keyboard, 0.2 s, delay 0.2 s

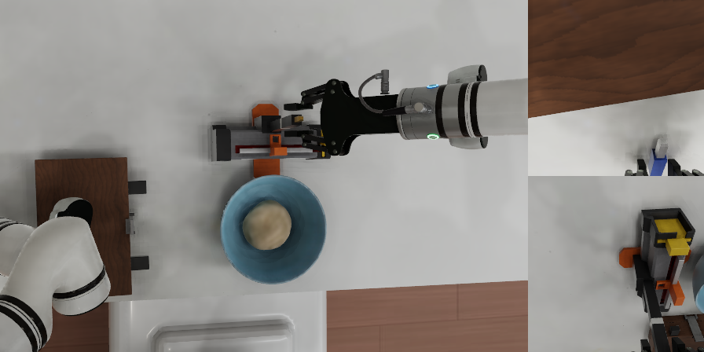R 201 700 63, -71 71 0, 2 2 -100, 27. L -260 835 -58, -64 76 12, -18 0 -98, 27. Camera 854, 22 98 -1, 98 -22 0

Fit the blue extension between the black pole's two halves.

R> x27 L> x27
